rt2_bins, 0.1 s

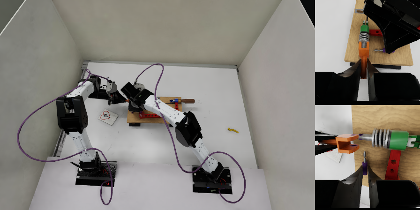R 327 141 99, 38 30 -87, 6 -95 -30, 9. L 377 193 120, 8 -96 -26, -100 -9 2, 10. Camera -108 -23 984, 47 2 -88, 5 -100 0

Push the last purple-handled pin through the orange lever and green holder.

0 128 128 127 128 128 128 255 127 128 128 128 128 128 255
